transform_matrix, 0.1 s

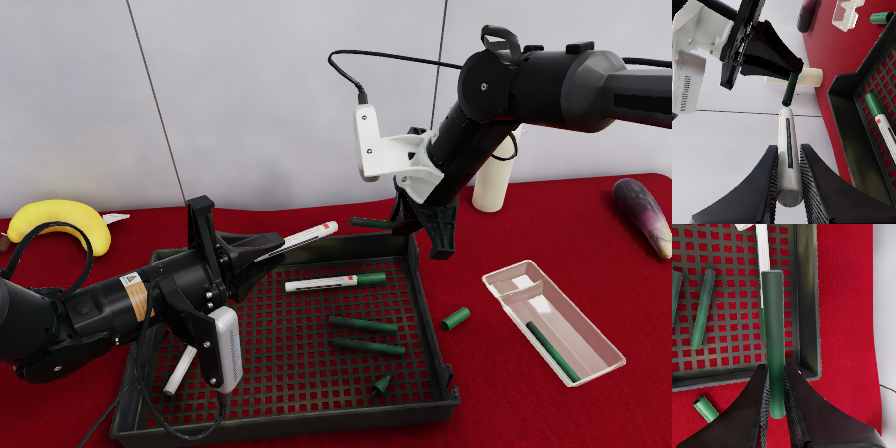R 431 -95 142, 24 30 -92, 97 1 26, 8. L 374 57 170, 53 -84 -15, -20 5 -98, 13. Camera -16 6 570, 73 -4 -69, -8 -100 -3
right matrix: -0.084 0.966 0.245 0.431 0.952 0.005 0.305 -0.095 0.293 0.258 -0.921 0.142; gripper: 0.008
left matrix: -0.825 -0.204 0.527 0.374 -0.547 0.051 -0.836 0.057 0.144 -0.978 -0.154 0.170; gripper: 0.013

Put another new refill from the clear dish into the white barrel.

right matrix: -0.079 0.969 0.235 0.426 0.955 0.005 0.298 -0.086 0.287 0.248 -0.925 0.145; gripper: 0.000
left matrix: -0.843 -0.062 0.534 0.374 -0.537 0.146 -0.831 0.057 -0.026 -0.987 -0.156 0.172; gripper: 0.000
